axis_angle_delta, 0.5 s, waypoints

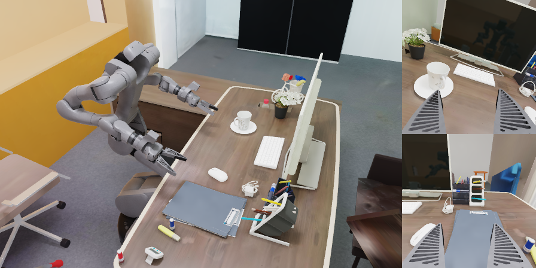R 359 -289 177, 93 -2 -38, -2 -100 1, 106. L 351 258 170, 93 -1 -38, 12 -94 31, 119. Camera 901 -1460 1240, -29 77 -56, 94 35 0

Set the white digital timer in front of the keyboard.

right position: 1.9 -18.8 -4.3; rotation: 0.07 0.23 -0.97 11.6; gripper: 10.7
left gripper: 11.9
